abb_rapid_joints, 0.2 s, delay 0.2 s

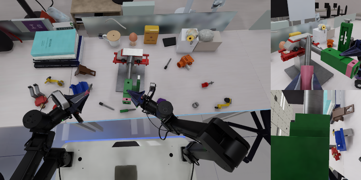R joints 41 88 20 69 -15 89, 279 -20 168, 58 82 0, 0 0 -100, 43. L joints -3 39 18 23 45 -1, 248 162 248, 65 -76 0, -76 -65 0, 15. Camera 32 -29 793, 39 -3 -92, -4 -100 1
T_ROB_R: MoveAbsJ [41.4,88.4,20.3,69.3,-15.4,89.5], vmax, fine, tool0;
T_ROB_R: g_MoveTo 43.1;
T_ROB_L: MoveAbsJ [-2.6,38.9,17.8,22.7,44.8,-0.9], vmax, fine, tool0;
T_ROB_L: g_MoveTo 14.5;

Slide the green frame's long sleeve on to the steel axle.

T_ROB_R: MoveAbsJ [39.5,90.3,22.3,69.1,-17.9,89.6], vmax, fine, tool0;
T_ROB_R: g_MoveTo 0.0;
T_ROB_L: g_MoveTo 0.0;
